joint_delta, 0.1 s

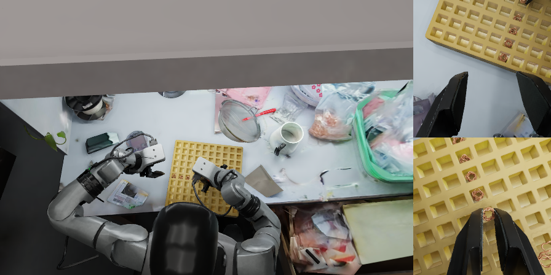R joints -34 -18 37 -28 -10 84 52, 245 3 48, 20 55 -81, 94 -35 -1, 10. L joints -42 82 -41 -23 -47 41 -43, 256 139 94, 20 -55 -81, -94 -34 1, 49. Camera -9 -23 1015, 38 3 -92, 10 -99 1

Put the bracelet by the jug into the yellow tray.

R504502502498497497496495 L500500500500500500500501
